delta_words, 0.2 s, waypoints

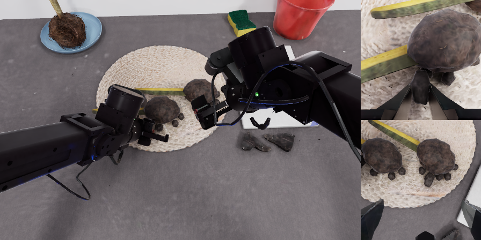R 85 454 334, -28 83 49, 86 0 51, 91. L -96 572 342, 20 79 57, 95 -1 -32, 20. Camera 602, 0 84 54, 100 0 0

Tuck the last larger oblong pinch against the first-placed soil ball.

R right 0 tipaway 0 open 1 L left 2 down 3 near 1 ccw 1 tipleft 1 close 7
